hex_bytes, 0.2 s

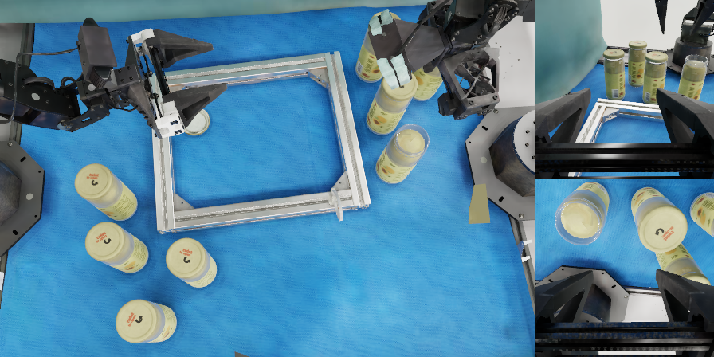R 230 584 335, 0 100 4, -22 -4 98, 62. L -91 574 361, 95 0 32, 32 0 -95, 62. Camera 784, -1 95 32, 100 1 0

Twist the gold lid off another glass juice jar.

7678EC8267F37EF9D8000800800800800800800001
